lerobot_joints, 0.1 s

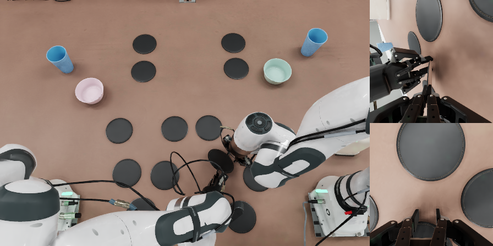R joints 54 13 11 -157 3 172 116, 158 -160 11, -3 4 -100, -80 -60 0, 36. L joints -129 39 33 -117 66 141 -33, 91 -99 72, 77 -31 -55, -40 45 -80, 4. Camera -90 17 1032, 36 1 -93, -1 -100 -2
{"right_j1.pos": 54.4, "right_j2.pos": 12.6, "right_j3.pos": 11.0, "right_j4.pos": -157.0, "right_j5.pos": 3.3, "right_j6.pos": 171.6, "right_j7.pos": 115.8, "right_grip.pos": 40, "left_j1.pos": -129.4, "left_j2.pos": 39.3, "left_j3.pos": 33.4, "left_j4.pos": -117.1, "left_j5.pos": 65.5, "left_j6.pos": 141.2, "left_j7.pos": -32.7, "left_grip.pos": 5}

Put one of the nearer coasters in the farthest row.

{"right_j1.pos": 52.3, "right_j2.pos": 10.5, "right_j3.pos": 13.0, "right_j4.pos": -157.6, "right_j5.pos": 4.7, "right_j6.pos": 169.7, "right_j7.pos": 113.6, "right_grip.pos": 40, "left_j1.pos": -129.3, "left_j2.pos": 39.1, "left_j3.pos": 33.3, "left_j4.pos": -117.0, "left_j5.pos": 65.5, "left_j6.pos": 141.2, "left_j7.pos": -32.5, "left_grip.pos": 1}
